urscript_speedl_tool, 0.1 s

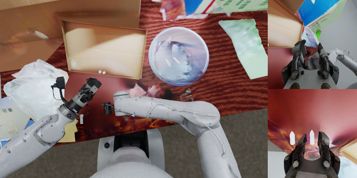R -38 836 -4, 0 100 0, -16 0 99, 38. L -149 563 83, 66 6 75, 43 -85 -31, 37. Camera 850, 1 99 10, 100 -1 0

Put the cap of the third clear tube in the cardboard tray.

speedl(in_tool([0.000, 0.000, 0.000, 0.00, 0.00, 0.00]), a=5) # right
rq_move(184) # right
speedl(in_tool([0.000, 0.000, 0.000, 0.00, 0.00, 0.00]), a=5) # left
rq_move(175) # left
